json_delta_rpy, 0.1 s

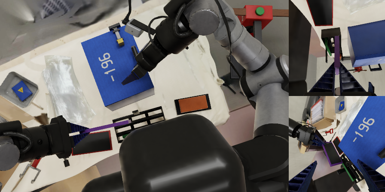R 335 -14 272, -12 75 -65, 53 -51 -68, 96. L 224 171 165, 2 -65 -76, 99 -8 9, 11. Camera 125 9 1110, 16 -5 -99, -30 -95 0

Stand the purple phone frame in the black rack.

{"right": {"grip": 0.94}, "left": {"position": {"x": -2.0, "y": 1.0, "z": -4.8}, "rotation": {"roll": 0.5, "pitch": 0.8, "yaw": 0.9}, "grip": 0.00}}
